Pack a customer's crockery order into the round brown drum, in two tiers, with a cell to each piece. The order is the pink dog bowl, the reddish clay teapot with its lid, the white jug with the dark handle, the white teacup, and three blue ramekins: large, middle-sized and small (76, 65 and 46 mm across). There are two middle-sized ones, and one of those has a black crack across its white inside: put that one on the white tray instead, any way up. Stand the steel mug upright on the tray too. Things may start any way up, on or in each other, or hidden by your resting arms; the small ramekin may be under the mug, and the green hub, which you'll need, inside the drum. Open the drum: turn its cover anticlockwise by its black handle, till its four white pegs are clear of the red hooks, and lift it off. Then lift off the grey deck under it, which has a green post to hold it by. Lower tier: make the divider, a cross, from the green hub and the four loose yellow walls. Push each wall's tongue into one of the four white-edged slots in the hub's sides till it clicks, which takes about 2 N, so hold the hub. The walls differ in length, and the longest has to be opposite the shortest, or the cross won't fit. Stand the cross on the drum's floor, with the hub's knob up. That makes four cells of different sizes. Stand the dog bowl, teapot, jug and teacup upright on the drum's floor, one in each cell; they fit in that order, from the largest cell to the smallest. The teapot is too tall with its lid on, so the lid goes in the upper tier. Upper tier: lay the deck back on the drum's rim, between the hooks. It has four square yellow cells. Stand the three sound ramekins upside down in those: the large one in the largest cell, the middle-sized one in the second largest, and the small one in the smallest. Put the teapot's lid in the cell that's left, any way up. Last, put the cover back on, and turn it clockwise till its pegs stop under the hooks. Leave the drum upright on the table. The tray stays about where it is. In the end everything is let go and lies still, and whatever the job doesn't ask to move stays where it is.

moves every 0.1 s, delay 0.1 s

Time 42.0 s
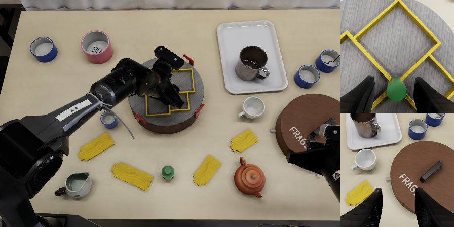C568 R581653295510570570599497488036 L500687341528591532576500435043

L500500499500500500464
L500500500500500500478
L500500500500501500491
L499500500500500500491
L499500500500500500491
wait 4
L500497500
L500493500
L500486500
L499479500
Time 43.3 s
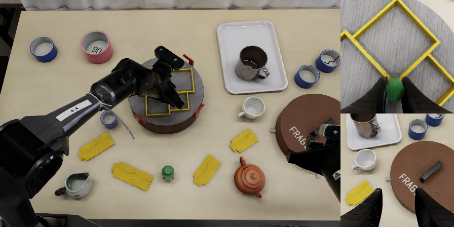C568 R581653295510570570599498488036 L500687340528591532576500435017

L499471500
L500465501
L497460501502499500490
L494458500502498500490
L477460497503493499490
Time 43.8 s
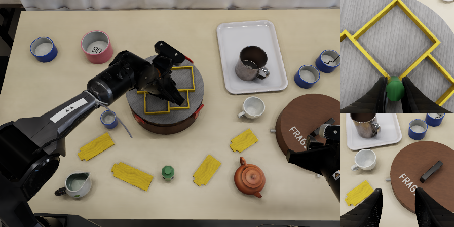C568 R581653295510570570599498488036 L499680339527592530575499434017

L461463494504489499490
L441473495505482499490
L428483497505477499490
L422494504505472499490
L422501511506470498490
